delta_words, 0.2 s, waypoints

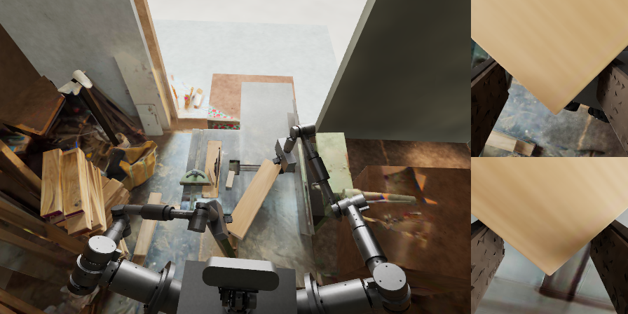R 249 1175 693, -6 100 -1, -24 0 97, 48. L -30 1178 375, 27 96 5, 25 -2 -97, 51. Camera 1253, 1 84 54, 100 -1 0

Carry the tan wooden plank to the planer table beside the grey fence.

R away 3 ccw 2 tipright 1 close 6 L right 15 up 1 near 2 ccw 2 close 7
